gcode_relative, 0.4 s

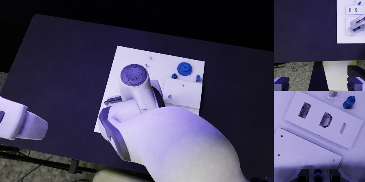R 514 5 40, 0 0 -100, 44 -90 0, 27. L 326 253 314, -1 -1 -100, 1 -100 1, 78. Camera 305 -50 807, 33 7 -94, 22 -98 0

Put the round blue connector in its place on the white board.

T1 G91 G1 X46.8 Y2.2 Z18.9 A-0.2 B0.1 C2.1 S27.9
T2 G91 G1 X0.0 Y0.0 Z0.0 A0.0 B0.0 C0.0 S78.0
